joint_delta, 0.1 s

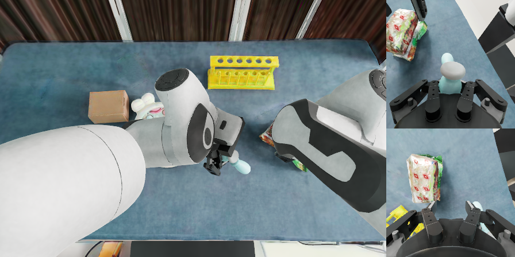R joints 7 -6 -12 -147 17 144 59, 459 -265 170, 9 18 -98, -84 54 2, 64. L joints -21 16 -13 -127 -35 140 64, 431 -111 124, -18 -39 -90, -91 41 1, 0. Camera 193 -28 862, 41 1 -91, 1 -100 -1

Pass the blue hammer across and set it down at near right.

R508430491436543503430501 L482461490456483530462499
